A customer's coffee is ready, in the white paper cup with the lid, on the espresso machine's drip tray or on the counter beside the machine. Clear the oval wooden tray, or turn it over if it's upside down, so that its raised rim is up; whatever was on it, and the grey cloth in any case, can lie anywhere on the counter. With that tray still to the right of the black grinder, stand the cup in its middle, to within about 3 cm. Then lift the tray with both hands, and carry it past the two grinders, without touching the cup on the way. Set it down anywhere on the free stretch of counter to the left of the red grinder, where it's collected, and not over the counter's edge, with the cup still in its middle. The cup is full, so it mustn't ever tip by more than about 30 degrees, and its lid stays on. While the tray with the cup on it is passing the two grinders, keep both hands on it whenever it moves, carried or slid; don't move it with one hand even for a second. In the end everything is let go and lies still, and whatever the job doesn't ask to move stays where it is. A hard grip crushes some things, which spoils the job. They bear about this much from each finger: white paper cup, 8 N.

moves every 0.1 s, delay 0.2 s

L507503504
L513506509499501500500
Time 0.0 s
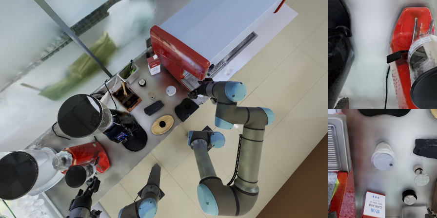C580 R540686318468588536427501432087 L397687185468588536427501432087

L529512519498502499500
L539516525498503498500
L554521533497504498500
L559524537497504498500
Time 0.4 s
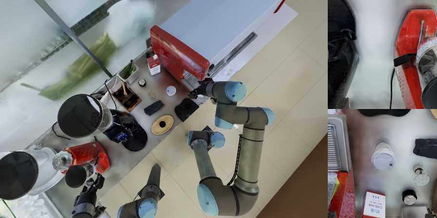C580 R540686318468588536427501432087 L404689190469588535426500433087

L564525540497504498500
L563526540497504497500
L563528541496504497500
L562530542496504498500
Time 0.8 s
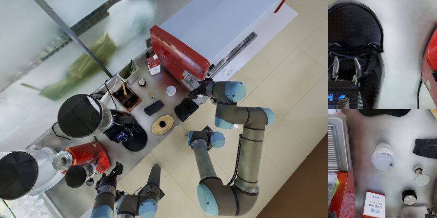C580 R540686318468588536427501432087 L425698203473590534422500437087

L561532542497503498500
L560533542497502498500
L558535542497502498500
L558536543497502498500
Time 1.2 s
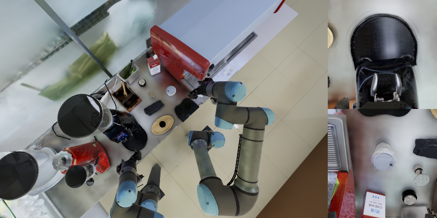C580 R540686318468588536427501432087 L447709219477592531420500441087

L556538543497502498500
L555539543497501498500
L554541543497501498500
L553542543497500497500
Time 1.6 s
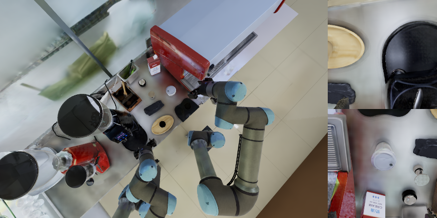C580 R540686318468588536427501432087 L467722235480594527418500442087

L551544544497500497500
L550544544497499498500
L544542540
L539538536498499499500
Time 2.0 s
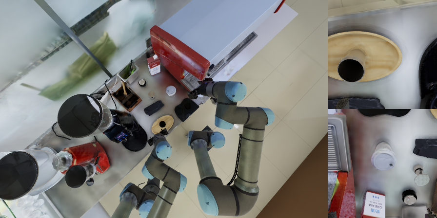C580 R540686318468588536427501432087 L486738251483596524418500442087

L528528525
L521519518498499498500
L510509508
L505503504
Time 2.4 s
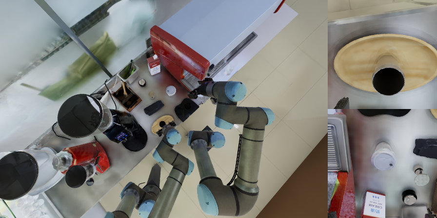C580 R540686318468588536427501432087 L498751263484596521419500442087

L500500501
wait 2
L499507501
L497514502500499500500
L492530503498497499495
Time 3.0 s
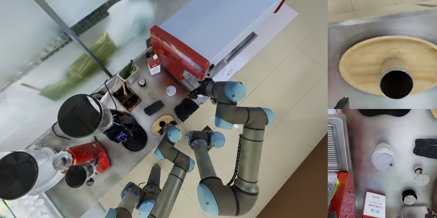C580 R540686318468588536427501432087 L500752264485597521419500441087

L489540505497495498495
L488547506497495498493
L490545506498496498500
L492540505
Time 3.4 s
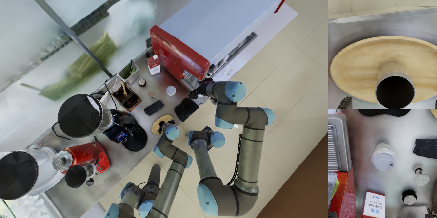C580 R540686318468588536427501432087 L497763266486597518421500438082

L494535504
L496528504
L497524503
L498513502499500500460
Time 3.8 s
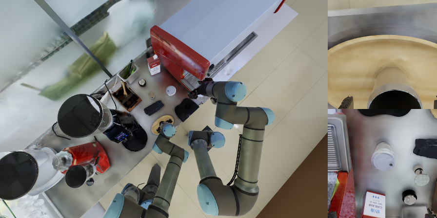C580 R540686318468588536427501432087 L494777268487598516423500436080

L499506500499500500460
L499499500500500500460
L500500500500500500460
L500500500500500500460
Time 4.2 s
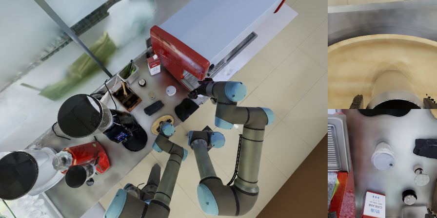C580 R540686318468588536427501432087 L494781268487598516423500436060

L500499500500500500460
L500494500500500500460
L500489500
L500479500
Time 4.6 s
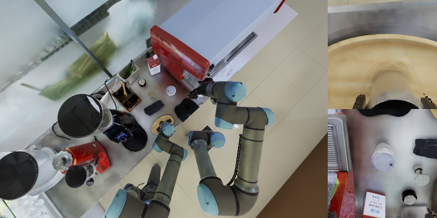C580 R540686318468588536427501432087 L494781268487598516423500436058

L500472500
L500473501
L500479501
L500490501
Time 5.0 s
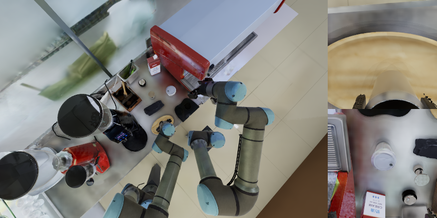C580 R540686318468588536427501432087 L494774268487598516423500436058

L500495500
hold
hold
hold
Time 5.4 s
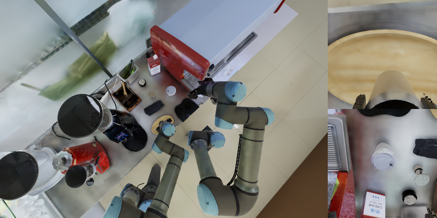C580 R540686318468588536427501432087 L493770268487598516423500436058

hold
L495499502500497500490
L490499504500495500490
L477500507500488500490
L469501510500484500490
L457502513500477500490
L452502515500474500490
L448502516500472501490
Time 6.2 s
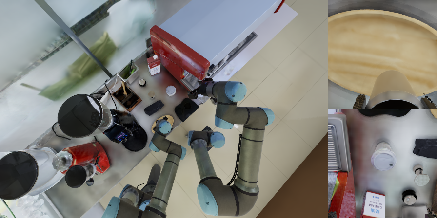C580 R540686318468588536427501432087 L485770271485598514434500425058

L449502516500472501490
L461512512499479500490
L472522509499485500490
L488530504499493500490
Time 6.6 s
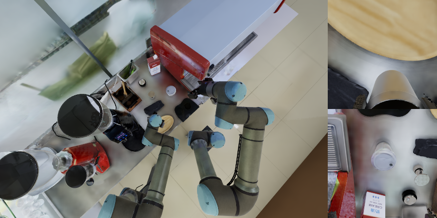C580 R540686318468588536427501432087 L467771276480598508463500407058

L495529502500497500490
L499522500
L500516500
L500507500500500500520
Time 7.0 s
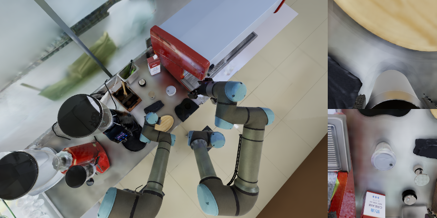C580 R540686318468588536427501432087 L462780278480598506472500404058

L500504499500500500520
L500501499500500500520
L500500500500500500515
L502492500
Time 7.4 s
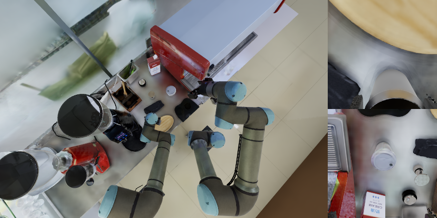C580 R540686318468588536427501432087 L462782278480598506472500404070

L504484499
L508467499501499500500
L511456499502498499500
L520460510510489496500
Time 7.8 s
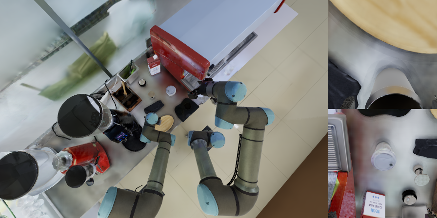C580 R540686318468588536427501432087 L463779277480598506472500404078

L527473520517482492500
L535488532526472488506
L538492536530469486505
L540499541531465482508
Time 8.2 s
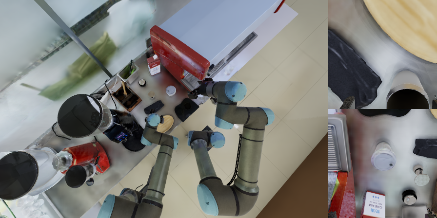C580 R540686318468588536427501432087 L470767282484597518488516402078

L540503542529465478500
L539511543524467471500
L538515542521470466500
L536522541516474460500
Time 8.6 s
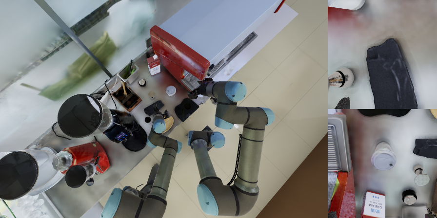C580 R540686318468588536427501432087 L484765297492587549536548420086

L533523541514477458500
L528524537512481460500
L525522533511484463500
L520519526509487470500
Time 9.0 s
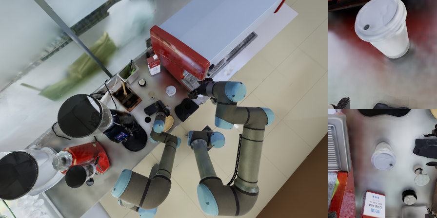C580 R540686318468588536427501432087 L497772313513573568579534449086

L517516522507489475500
L511511515504492484500
L509508510503495488500
L504505504501498494500
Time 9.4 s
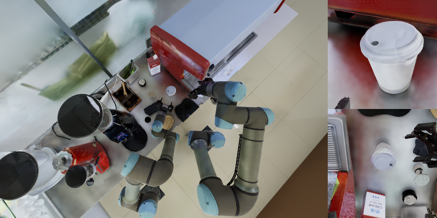C580 R540686318468588536427501432087 L504778322525557579594507466086

L502504502
L501502500
hold
L500502500
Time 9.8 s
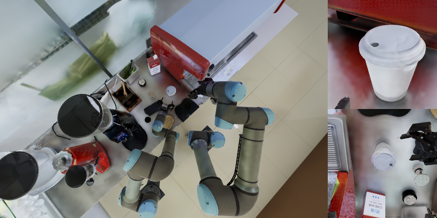C580 R540686318468588536427501432087 L505779324527553581595500469086

L500502500
L500502500
hold
hold
hold
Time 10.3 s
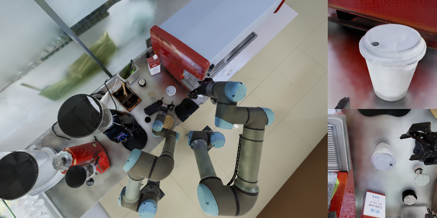C580 R540686318468588536427501432087 L505780324527553580595500469086

hold
L503503508
L506507515
L511511528
L514514535
L514512536
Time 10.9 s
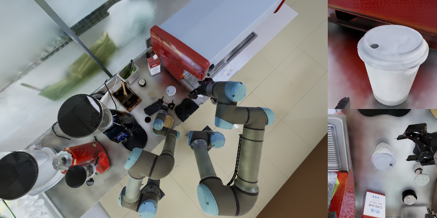C580 R540686318468588536427501432087 L507781328527553580595500469086

L512509531
L509504523
L507502520
L504501510500500501489
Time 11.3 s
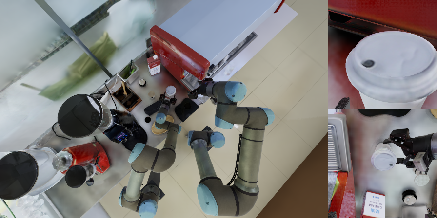C580 R540686318468588536427501432087 L511785340527553580595500469086

L502500505500500501489
L500500500500500500489
hold
L500496500
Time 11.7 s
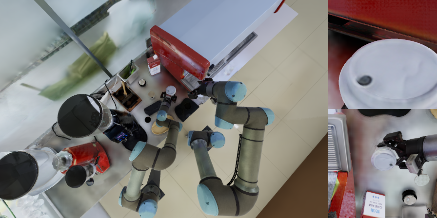C580 R540686318468588536427501432087 L512786344526553580595500469075

L499493500
L499489500
L500487500
L500484500
